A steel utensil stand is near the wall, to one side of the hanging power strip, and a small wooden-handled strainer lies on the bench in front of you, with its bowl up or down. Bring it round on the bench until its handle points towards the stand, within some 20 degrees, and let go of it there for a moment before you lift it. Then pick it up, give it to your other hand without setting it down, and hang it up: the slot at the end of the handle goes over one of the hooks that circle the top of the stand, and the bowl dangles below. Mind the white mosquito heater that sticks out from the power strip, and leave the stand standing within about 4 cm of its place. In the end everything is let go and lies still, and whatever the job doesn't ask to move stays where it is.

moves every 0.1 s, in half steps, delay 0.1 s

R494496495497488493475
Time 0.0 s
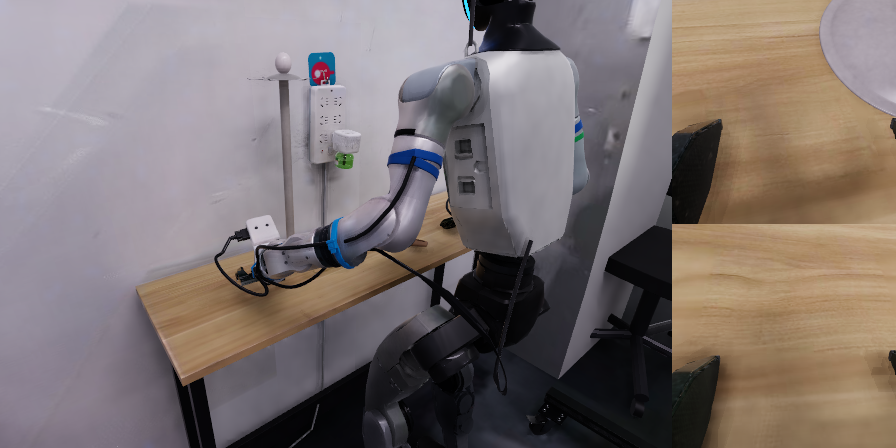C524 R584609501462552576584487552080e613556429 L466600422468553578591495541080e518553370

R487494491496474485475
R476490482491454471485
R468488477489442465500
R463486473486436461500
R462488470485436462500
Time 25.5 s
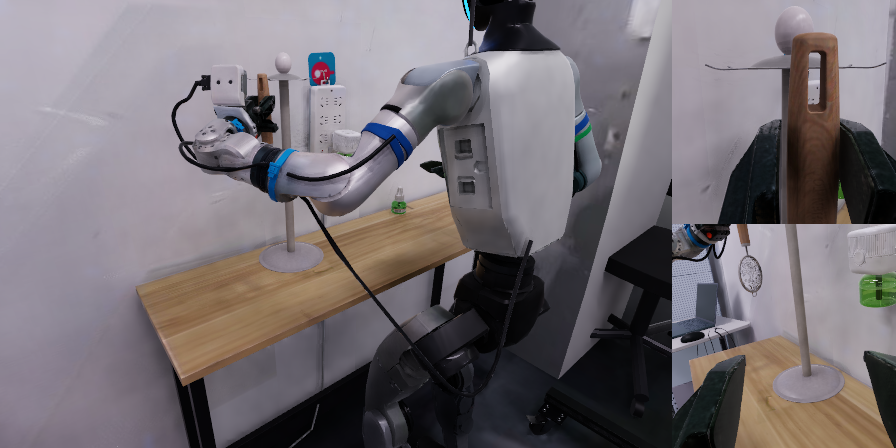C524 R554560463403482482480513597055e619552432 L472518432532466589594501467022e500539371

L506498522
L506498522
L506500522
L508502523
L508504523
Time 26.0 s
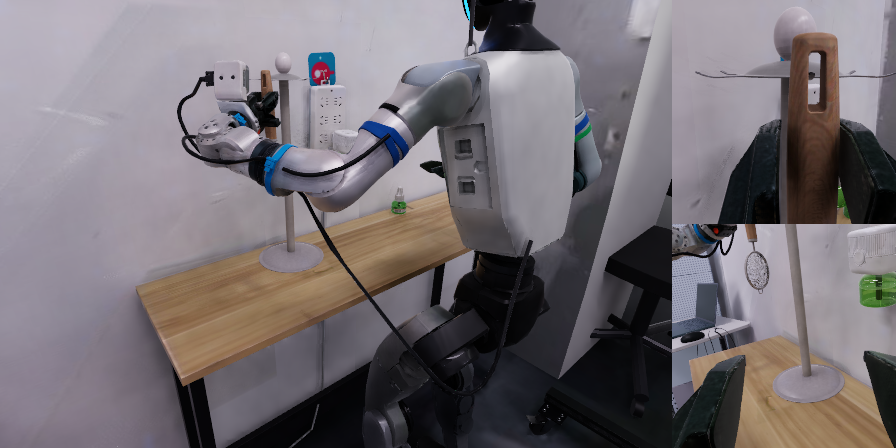C524 R554560463403482482480513597055e619552432 L473518436533467588594500465022e499539374

L508504523
L508502523
L508502520
L508502516
L507502515
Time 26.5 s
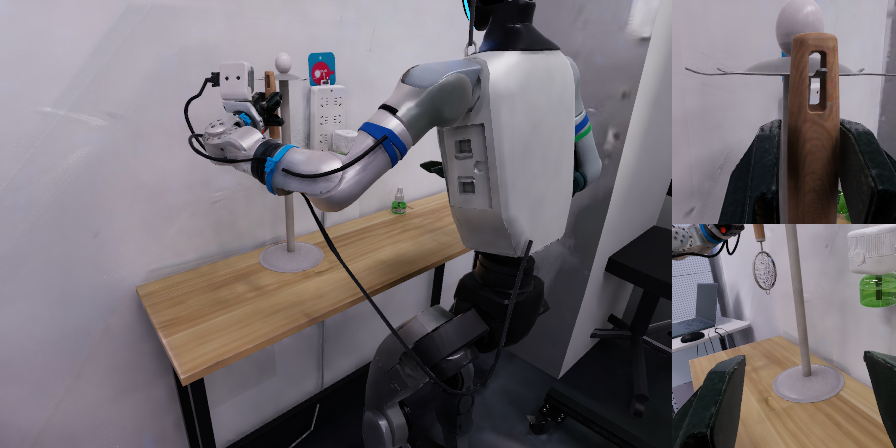C524 R554560463403482482480513597055e619552432 L474518440533467588593499465022e499540376

L506500509
L504498505
L502498504
L502500504
L502500504
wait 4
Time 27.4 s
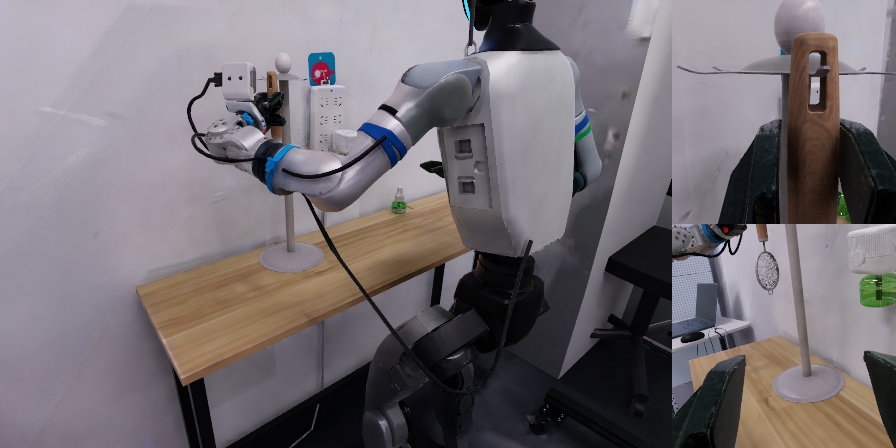C524 R554560463403482482480513597055e619552432 L475518442534467588593500464022e499540376

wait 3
L500504500
L500508500
L500512500
L500512500
L501508498500502500534
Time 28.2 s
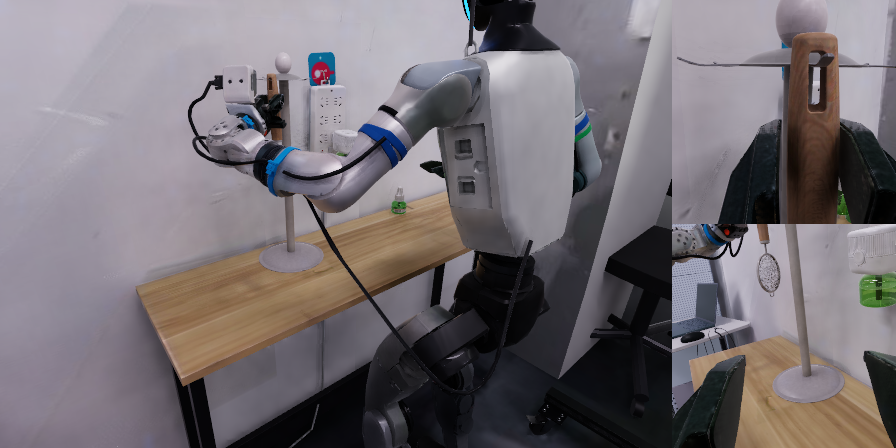C524 R554560463403482482480513597055e619552432 L475519442533467588593499464022e499541377

L501504498500502500534
L503502500500502500528
L502502501500500500508
hold
hold
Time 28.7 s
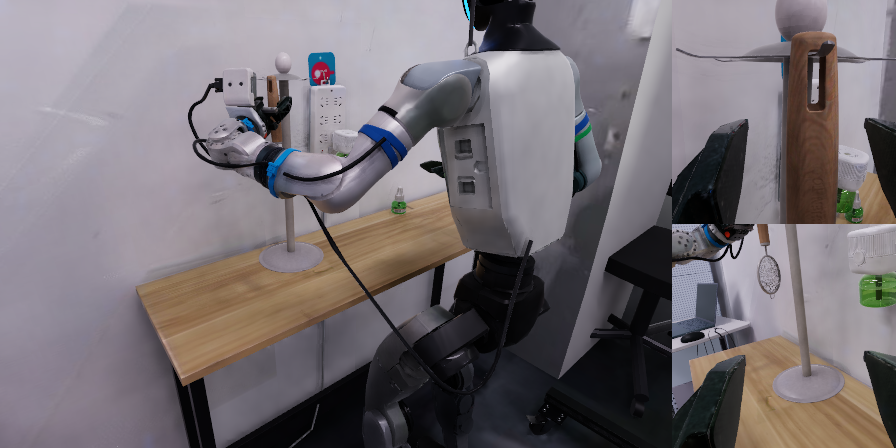C524 R554560463403482482480513597055e619552432 L475520442534466588593499464054e499541377

hold
L495512476
L488522455
L481528437
L479526433
L479524430
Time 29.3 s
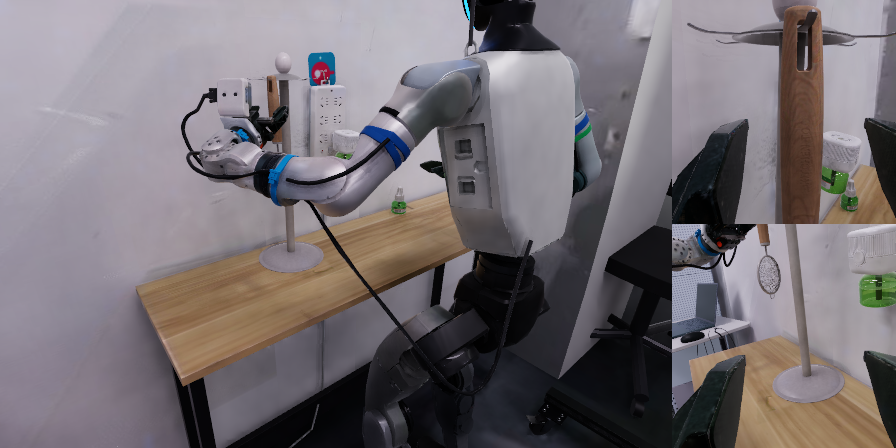C524 R554560463403482482480513597055e619552432 L473524435534467588593499464054e500541375

L479526430
L485516452
L492508474
L497500490
L497500493
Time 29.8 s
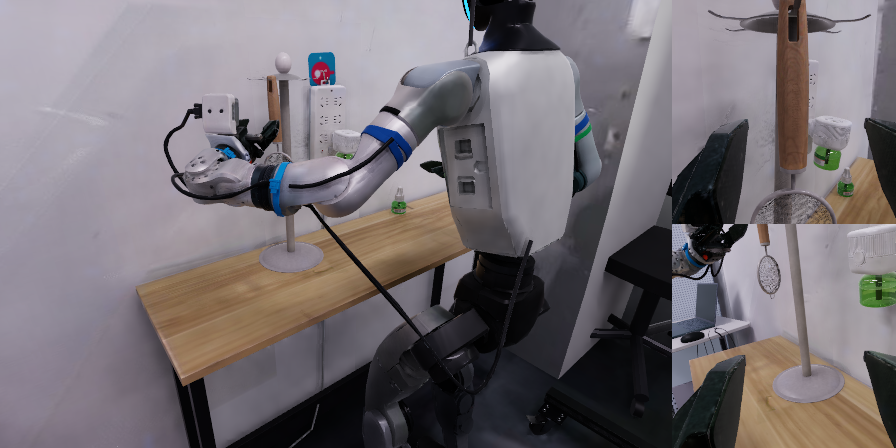C524 R554560463403482482480513597055e619552432 L470528426534466588593500464054e501541373

L498500496
L498500496
L498500496
L498500496
L500498497
L500498497
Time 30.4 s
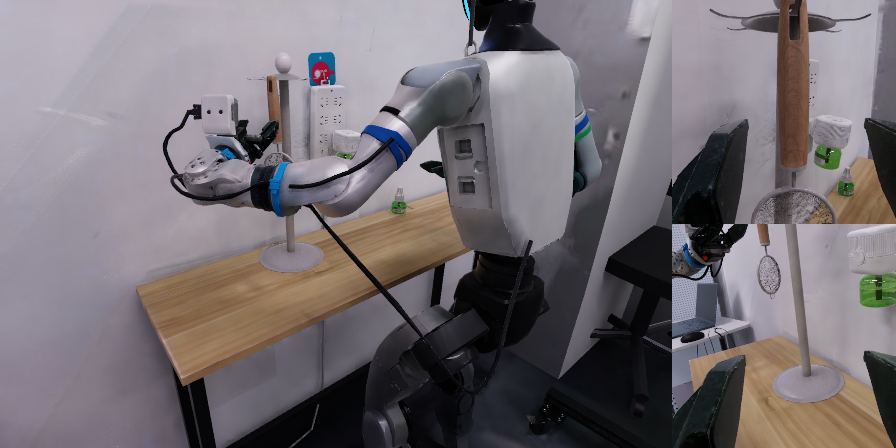C524 R554560463403482482480513597055e619552432 L470528425534466588593500464054e501541373

hold
L500498497
hold
L500498497
hold
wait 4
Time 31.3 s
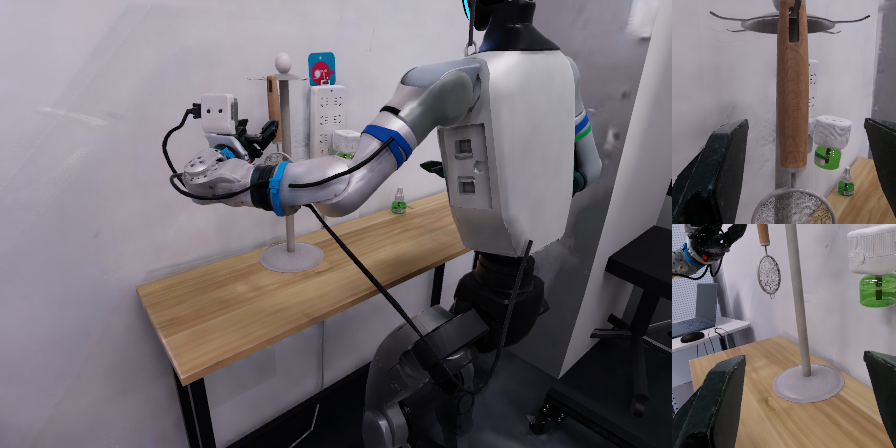C524 R554560463403482482480513597055e619552432 L470528425534466588593500464054e501540373

hold
hold
hold
hold
hold
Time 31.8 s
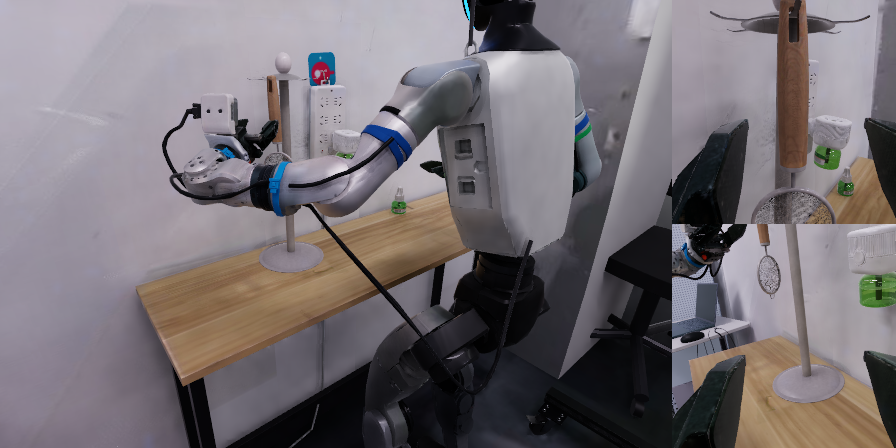C524 R554560463403482482480513597055e619552432 L470528425534466588593500464054e501540373

hold
hold
hold
hold
hold
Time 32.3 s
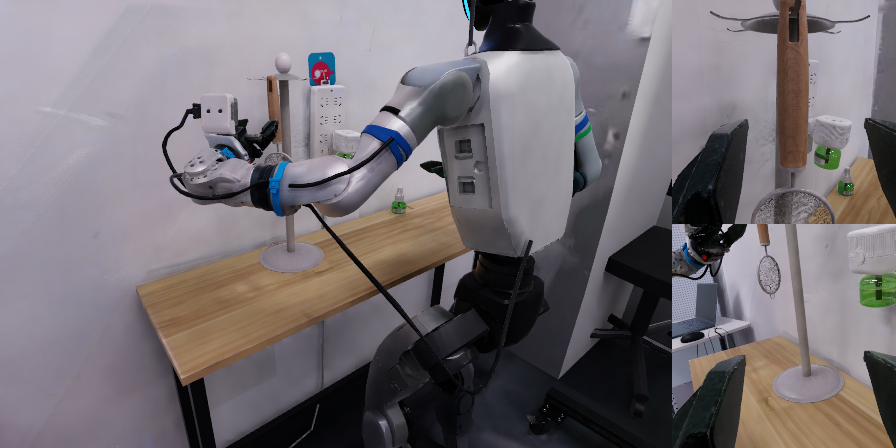C524 R554560463403482482480513597055e619552432 L470528425534466588593500464054e501540373

done
